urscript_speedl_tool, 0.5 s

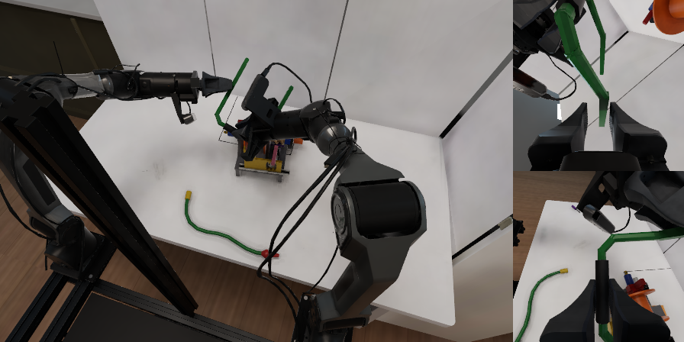R -43 552 504, -73 56 40, 38 -16 91, 16. L -69 497 598, 100 7 7, -10 68 73, 26. Camera 799, 0 82 57, 100 0 0

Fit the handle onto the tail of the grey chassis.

speedl(in_tool([0.000, 0.000, 0.000, 0.00, 0.00, 0.00]), a=5) # right
rq_move(255) # right
speedl(in_tool([0.000, 0.000, 0.004, 0.00, 0.00, 0.00]), a=5) # left
rq_move(201) # left
